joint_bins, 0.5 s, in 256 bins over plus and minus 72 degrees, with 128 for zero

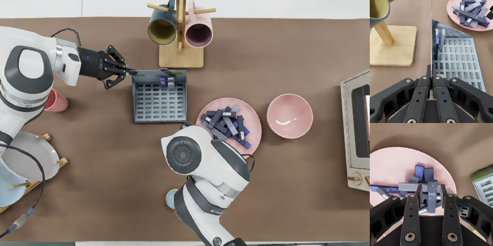R joints 47 14 -9 -113 -16 126 -99, 493 -68 78, 16 -21 -96, 53 85 -9, 32. L joints -1 29 -12 -91 -52 116 108, 683 158 133, 1 -77 -63, -100 -1 0, 3. Camera 439 -1 854, 12 0 -99, -1 -100 0

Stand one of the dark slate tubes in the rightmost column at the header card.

128 129 128 126 127 131 129 90 128 128 128 128 128 128 128 0
